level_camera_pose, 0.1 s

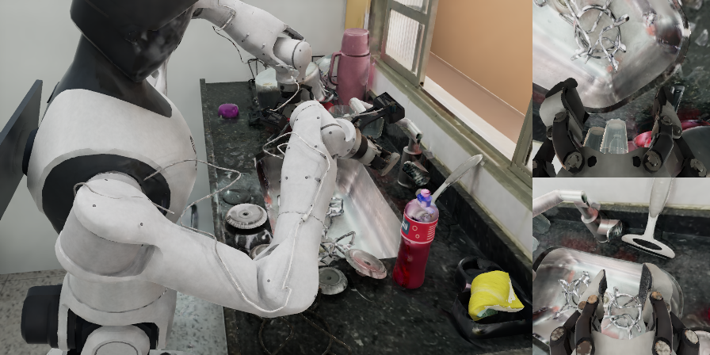R 275 533 957, 72 50 47, 44 20 -88, 43. L 74 628 1260, 4 100 -1, -79 4 61, 88. Camera 906, 0 52 85, 100 0 0
R569633489572550547544520412043 L519657565504600499421504561088

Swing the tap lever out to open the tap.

R575642501571552548542523412042 L518657565504600499421503561088
